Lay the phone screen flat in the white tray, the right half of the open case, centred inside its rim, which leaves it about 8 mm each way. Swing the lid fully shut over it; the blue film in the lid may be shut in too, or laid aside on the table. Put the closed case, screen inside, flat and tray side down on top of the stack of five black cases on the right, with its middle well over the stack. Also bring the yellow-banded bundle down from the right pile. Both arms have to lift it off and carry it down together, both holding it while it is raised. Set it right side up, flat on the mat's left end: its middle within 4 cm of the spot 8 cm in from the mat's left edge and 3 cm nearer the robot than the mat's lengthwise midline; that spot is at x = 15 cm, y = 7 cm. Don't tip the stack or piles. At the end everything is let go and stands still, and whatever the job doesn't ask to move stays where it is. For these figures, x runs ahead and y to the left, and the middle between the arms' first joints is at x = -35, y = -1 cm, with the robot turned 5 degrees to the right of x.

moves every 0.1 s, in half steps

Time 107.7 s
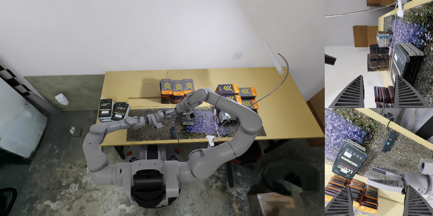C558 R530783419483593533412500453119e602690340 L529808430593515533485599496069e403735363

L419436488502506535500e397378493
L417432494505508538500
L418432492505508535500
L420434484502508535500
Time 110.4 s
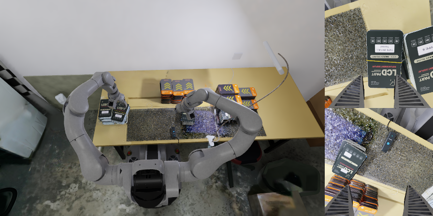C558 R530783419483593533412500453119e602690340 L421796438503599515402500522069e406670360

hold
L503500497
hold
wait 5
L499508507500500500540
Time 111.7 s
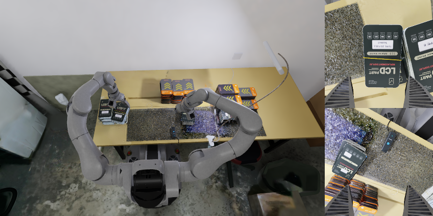C558 R530783419483593533412500453120e602690340 L420800442504599515402500522119e408674363

L496526517
L498528512
L501528506
L501526506
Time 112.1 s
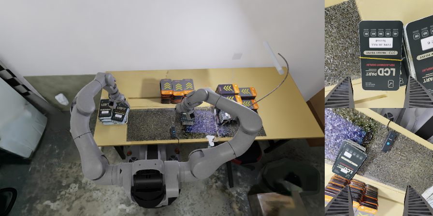C558 R530783419483593533412500453120e602690340 L419805444504599514402500522119e410678365

L501522508
L501520506
L502518504e510504503
L502516504e510502503
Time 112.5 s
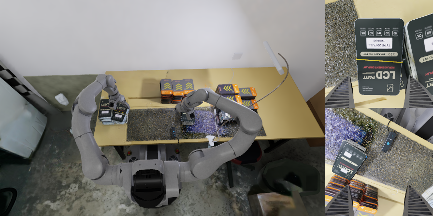C558 R530782419483593533412500453120e602690340 L418809444503599514402500522119e411680366

L507512504
L506512502
L502514501
L500512503
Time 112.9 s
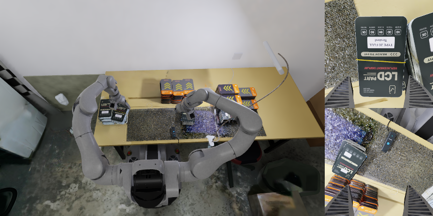C558 R530782419483593533412500453120e602690340 L419811444504599514402500522119e411681367

L500510503
L500510503
L499512502
L499514502
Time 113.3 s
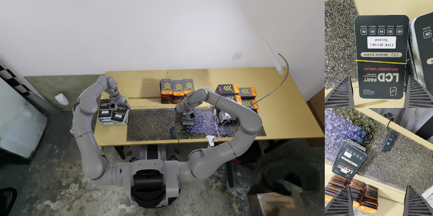C558 R530782419483593533412500453120e602690340 L419812444504599515402501522119e412682367

L499514502
L497512503
L497510503
L497512503
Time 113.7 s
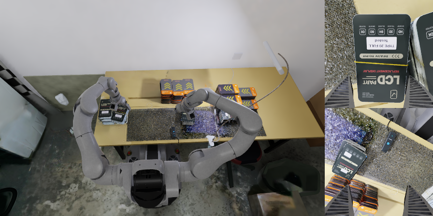C558 R530782419483593533412500453120e602690340 L419814444504599514402501522119e412683367

L499512502
L499510502
L499506502
L497504503
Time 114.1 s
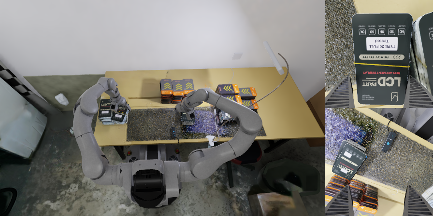C558 R530782419483593533412500453120e602690340 L419816444504599514402501522119e412684368

L497502503
L499502504
L499502504
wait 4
L500500500500500500460
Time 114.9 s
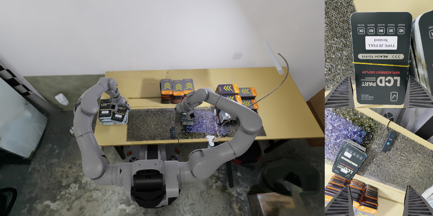C558 R530782419483593533412500453120e602690340 L419816445503599515402500522114e412684368

L500500500500500500460
L503500497500500500462
L503500497500500500462
L503500497500500500462
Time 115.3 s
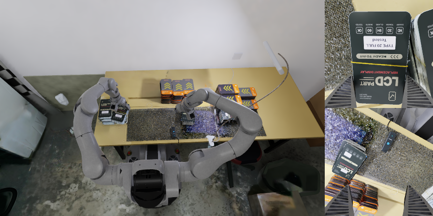C558 R530782419483593533412500453120e602690340 L419816445503599515403499522110e412684368

hold
hold
hold
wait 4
L500500500500492500490
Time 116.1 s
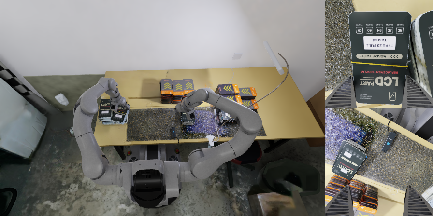C558 R530782419483593533412500453120e602690340 L419816444503599515402500521110e412684368

L500500500500482500490
L499500502500478500490
L496500505500478500490
L493500505502478501490
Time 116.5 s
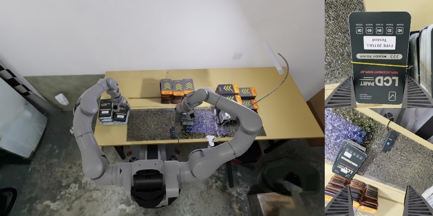C558 R530782419483593533412500453120e602690340 L420816444501599515400500506110e411684368

L493500505502478501490
L495500503502480501490
L495500503502480501490
L495500503500488500490
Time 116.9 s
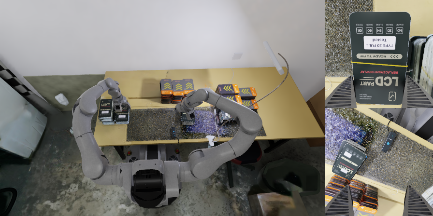C558 R530782419483593533412500453120e602690340 L420816444499599515400500492110e410684367

L495500503
L496500502
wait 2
R497502503e499500502
R491504514504500498500e494496508
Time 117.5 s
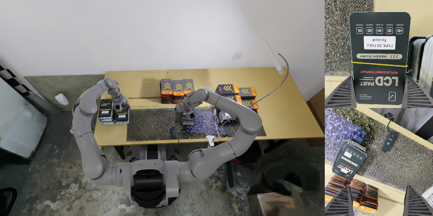C558 R530783420483593533412500453120e601690341 L419816444499599515400501491110e410684367

R483506530508500496500e486490520
R474510544512500495500e477486531
R462514552514502493500e469484541
R450518557516500493500e458484551
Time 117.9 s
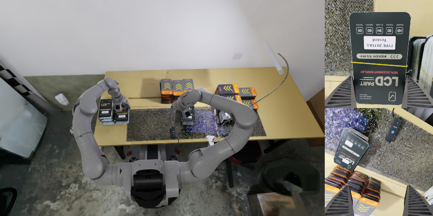C558 R524784429487590542411508454120e596687347 L419816444499599515400501491110e410684368

R431520559518498494500e447484558
R418522562521498494500e438488563
R402524557521496497500e427494567
R385528545521496499500e420500566
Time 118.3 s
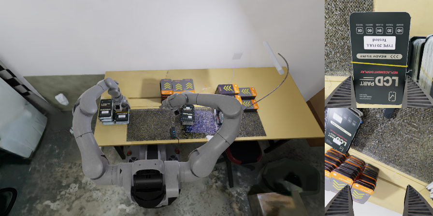C558 R507787441489583554412517455120e584685359 L419816444499599515400501491110e410684368

R371530534522494502500e411508567
R355534516522492505500e404516563
R348536496519492508500e399522557
R341538476515492513500e394530550
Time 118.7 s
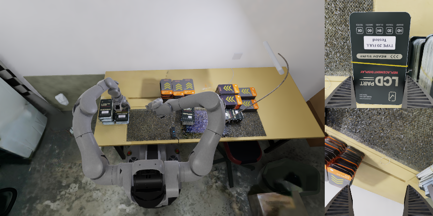C558 R480793444483574565413520455120e566688370 L419816444499599515400500491110e410684368

R342536459514492514500e396536541
R345536443510492516500e395540533
R351536427506492518500e400544524
R363532418505494519500e405544515
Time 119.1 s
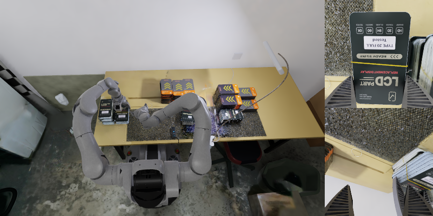C558 R454798436474567569413515453120e548694376 L419816444499599515400500491110e410684368

R378528413502494520500e413544509
R395524414500494518500e423540502
R413518420499496514500e434536498
R429514432497498513500e446530497
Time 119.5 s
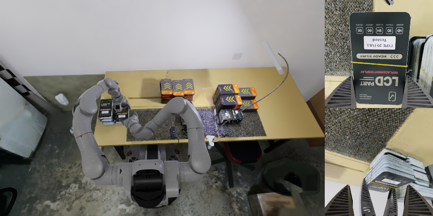C558 R432803418463563569413504450120e532702377 L419816444499599515400500491110e410684368

R448510447497498510500e460522495
R470508467499500507500e477514497
R487504487e488508498
R495502496
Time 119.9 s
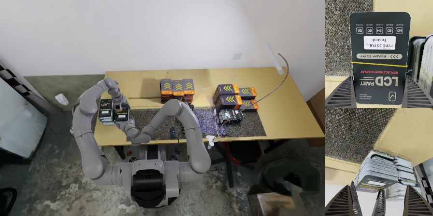C558 R426804412460561568414500450120e527704376 L419816444499599515400500491110e410684368

hold
hold
hold
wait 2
R498508506
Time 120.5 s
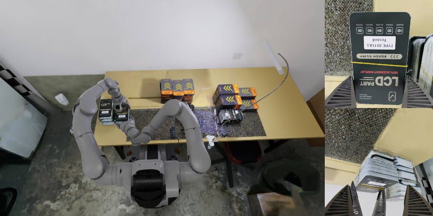C558 R426804413460561568413500450120e527705376 L419816444499599515400500491110e410684368

R494516513
R490520512
R491520508
R492520506
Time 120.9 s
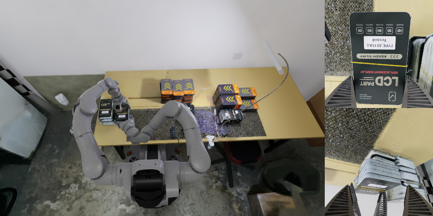C558 R425807416460561569413500450120e526708376 L419816444499599515400500491110e410684368

R495518506
R496516505
R496514505
R495514503
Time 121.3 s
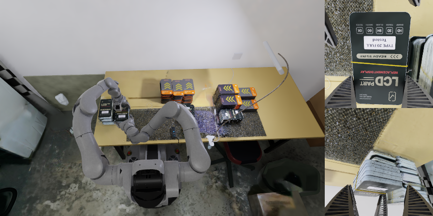C558 R423809418460561569413500450120e526710376 L419816444499599515400500491110e410684368

R496512505
R497512503e507516501
R497512503e510518500
R497510503
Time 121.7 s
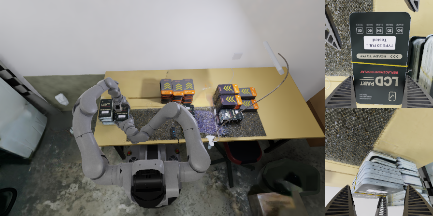C558 R423811419460561569413500450120e526712376 L419816444499599515400500491110e410684368

R496506505
R495504503
R494504501
R494506498
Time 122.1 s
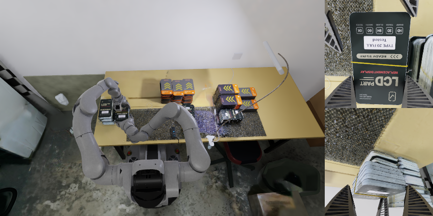C558 R423812420461561569413500450120e526713375 L419816444499599515400500491110e410684368

R494506498
R496506499
R497506500e510514500
R497506500e510514500
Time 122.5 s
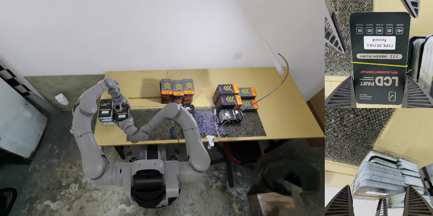C558 R422813421460561569413500450120e526715375 L419816444499599515400500491110e410684368

R499506502
R496504502
R494502501
R493502499
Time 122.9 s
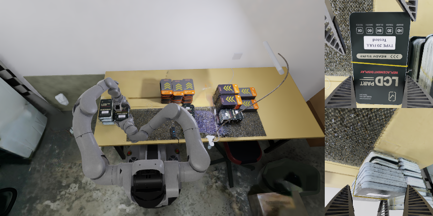C558 R422813422461561569413500450120e527716375 L419816444499599515400500491110e410684368

R493504499
R496504499
R497502497
R497502497
R497502497
